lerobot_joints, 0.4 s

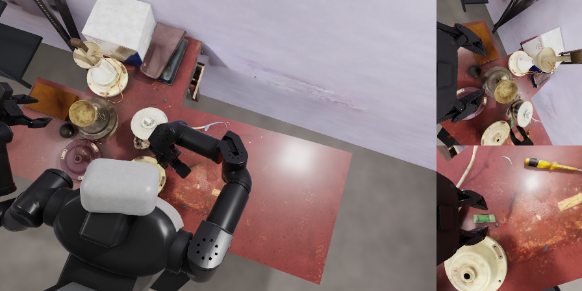R joints -67 -7 96 -87 58 -69 59, 263 44 31, 0 1 -100, -91 41 0, 48. L joints 28 35 58 -121 -16 48 -95, 269 546 229, 48 -28 -83, -50 -87 1, 92. Camera 135 -220 1307, 20 7 -98, 33 -95 0
{"right_j1.pos": -67.2, "right_j2.pos": -7.3, "right_j3.pos": 96.3, "right_j4.pos": -86.8, "right_j5.pos": 58.1, "right_j6.pos": -69.0, "right_j7.pos": 58.8, "right_grip.pos": 52, "left_j1.pos": 28.3, "left_j2.pos": 34.6, "left_j3.pos": 58.2, "left_j4.pos": -121.2, "left_j5.pos": -15.8, "left_j6.pos": 48.4, "left_j7.pos": -95.4, "left_grip.pos": 100}

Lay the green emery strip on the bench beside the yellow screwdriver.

{"right_j1.pos": -66.7, "right_j2.pos": -6.7, "right_j3.pos": 96.5, "right_j4.pos": -85.9, "right_j5.pos": 60.2, "right_j6.pos": -69.4, "right_j7.pos": 57.0, "right_grip.pos": 52, "left_j1.pos": 28.3, "left_j2.pos": 34.6, "left_j3.pos": 58.2, "left_j4.pos": -121.2, "left_j5.pos": -15.8, "left_j6.pos": 48.4, "left_j7.pos": -95.4, "left_grip.pos": 100}
